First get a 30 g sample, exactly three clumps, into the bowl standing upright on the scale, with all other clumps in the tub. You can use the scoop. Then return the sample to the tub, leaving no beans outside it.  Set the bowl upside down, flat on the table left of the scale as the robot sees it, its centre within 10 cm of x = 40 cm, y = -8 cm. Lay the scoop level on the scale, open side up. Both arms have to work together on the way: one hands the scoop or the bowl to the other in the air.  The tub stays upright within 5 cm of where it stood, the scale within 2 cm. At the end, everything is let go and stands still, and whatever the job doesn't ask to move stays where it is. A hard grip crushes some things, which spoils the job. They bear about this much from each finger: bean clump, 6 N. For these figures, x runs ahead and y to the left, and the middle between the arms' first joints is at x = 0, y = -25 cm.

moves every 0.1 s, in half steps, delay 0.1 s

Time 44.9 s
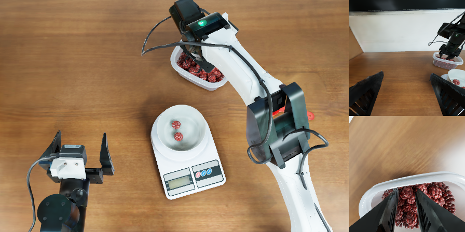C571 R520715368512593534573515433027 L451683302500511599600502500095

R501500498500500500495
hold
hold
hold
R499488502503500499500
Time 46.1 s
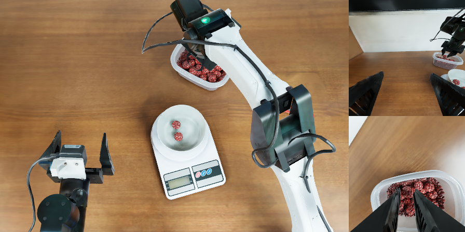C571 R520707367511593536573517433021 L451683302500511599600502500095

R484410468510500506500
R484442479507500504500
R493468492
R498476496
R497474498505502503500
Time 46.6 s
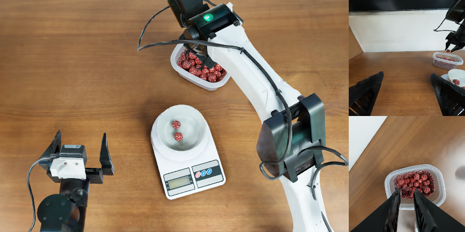C571 R519697363509592539573520435021 L451683302500511599600502500095

R497474498505502503500
R497474498505502503500
R497476498
R496478500
R497484501
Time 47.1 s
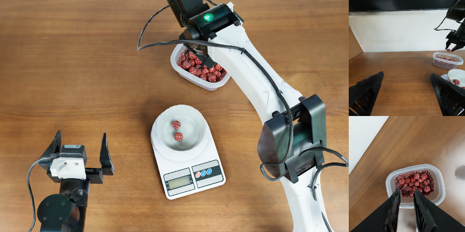C571 R519695363509591540572522434021 L451683302500511599600502500095

R500494500
hold
hold
R495494476494496499500
R488490452487490499500
R479488415478484502500
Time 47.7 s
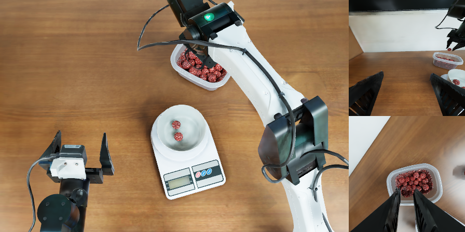C571 R519693361510592539573520434021 L451683302500511599600502500095

R471492389470478504500
R466502370462474506500
R462510364459470507500
R460514360457470508500
R461516358455468507500
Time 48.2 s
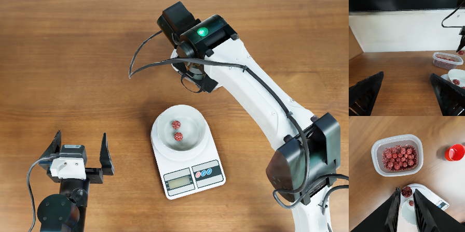C571 R514689338506597522581508441021 L451683302500511599600502500095

R462536373458472509500
R468556385461474508500
R480582422471482507500
R485598457481490505500
R494584478487494502500
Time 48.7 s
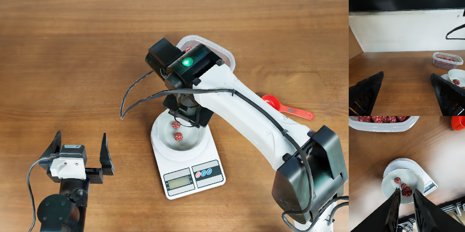C571 R509697316502600503588499453021 L451683302500511599600502500095

R499566481488494500500
R497544485490494501500
R499534486490496501500
R498526487490496501500
R497524489491496500500
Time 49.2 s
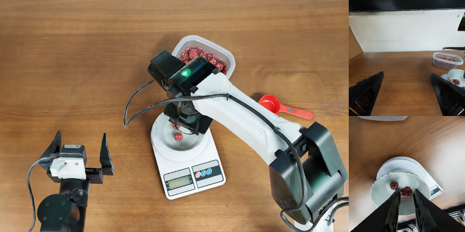C571 R509705315501600501588499453021 L451683302500511599600502500095

R497522489491496500500
R497522489491496500500
R497522489491496500508
R500522491494496499508
R501520494494498499505
R502516497
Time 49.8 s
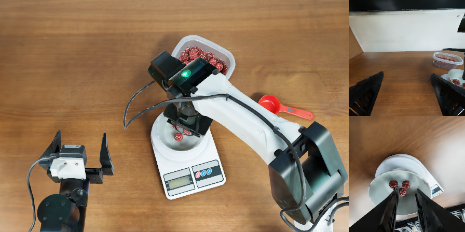C571 R508706314500600499589499455028 L451683302500511599600502500095

R500510500
hold
hold
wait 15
R499468502 L466480511500486500500
R500440500 L435458521500472500500
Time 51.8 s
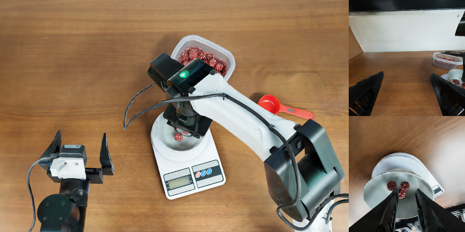C571 R508707314501600497589498455028 L451683302499511599600502501095

R490424506510496494500 L409442522498462499500
R480420511519492490500 L401424520502460501500
R469448514531486481509 L401436501506460501500
R464478514536482472509 L402458486506460501500
R471502515539482464505 L407474470505460503500
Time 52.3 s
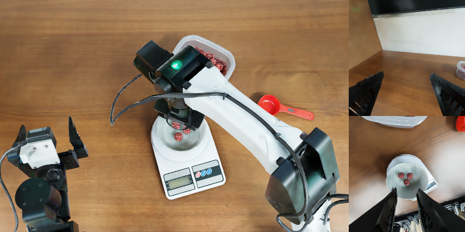C571 R504693315505600506592498461034 L432676304472514595596502528095

R476506521541484464500 L409476466505460503500
R477500524545484466500 L442476476505474503500
R476496526548484465500 L472476489505488503500
R473494528548484465500 L490476497505496503500
R472494530549484466500 L494476499
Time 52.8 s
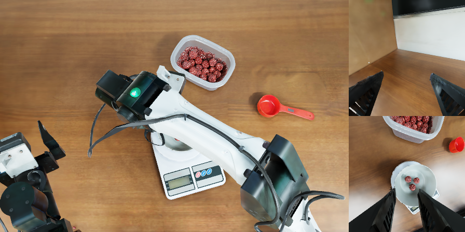C571 R496696316523593530595485473037 L419676300454513588589502546095

R472492530548484468500 L496476500
R472488530548484468500 L496476500
R473484528545486473500 L496478500
R477484524539488476500 L496486500
R487482518529492485500 L497494501
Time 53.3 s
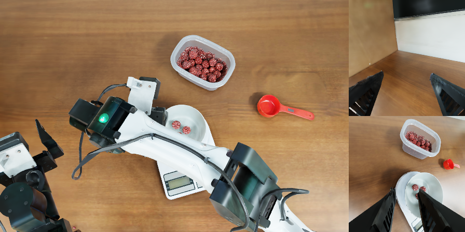C571 R490698319534577554594473480037 L419673299453511588588502547095

R497482514521496491500
R499484511515498495500
R499488506509498496500
R498490503508498498500
R499492502506498497500
